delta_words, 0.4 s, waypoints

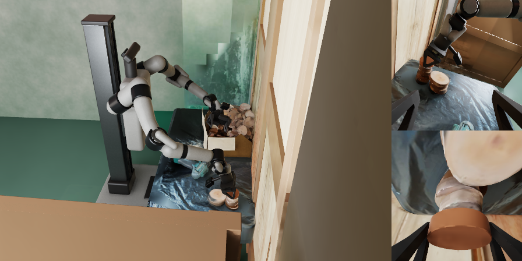R 178 1213 1236, 32 95 -4, 9 1 100, 61. L 124 1048 1556, -7 7 -100, -94 -34 4, 79. Camera 1311, 0 56 83, 100 0 0

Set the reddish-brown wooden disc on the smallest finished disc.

R right 3 down 7 near 1 tipaway 1 cw 1 tipright 1 close 7 L right 0 tipaway 0
